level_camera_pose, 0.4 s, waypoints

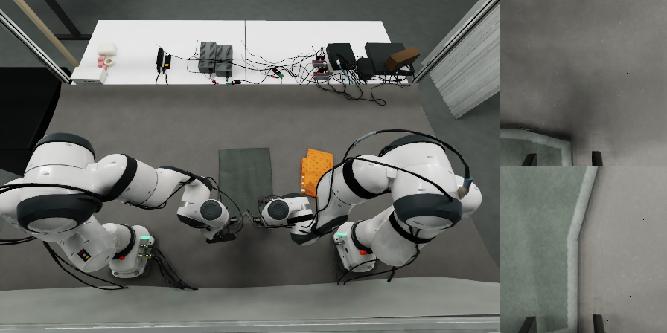R 94 1032 135, -4 100 0, 99 4 -10, 40. L -107 1033 131, 3 100 -1, -99 3 -14, 40. Camera 1060, 2 92 39, 100 -2 0
R524758284496600500599504490040 L473758283503600499401503486040

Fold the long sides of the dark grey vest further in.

R529747289498600500600502495040 L471748297502600499401502488040
